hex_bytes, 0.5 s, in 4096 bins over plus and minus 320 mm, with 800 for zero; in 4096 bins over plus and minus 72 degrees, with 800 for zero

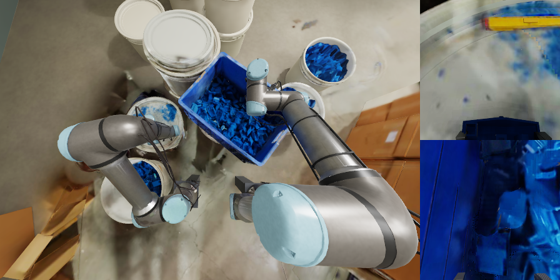R 270 679 346, 33 94 11, -52 27 -81, 63. L -539 985 218, -47 88 -2, -6 0 100, 61. Camera 1308, -1 99 13, 100 1 0

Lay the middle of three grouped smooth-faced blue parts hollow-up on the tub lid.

8008008008008008004507F180181B800800800C2B
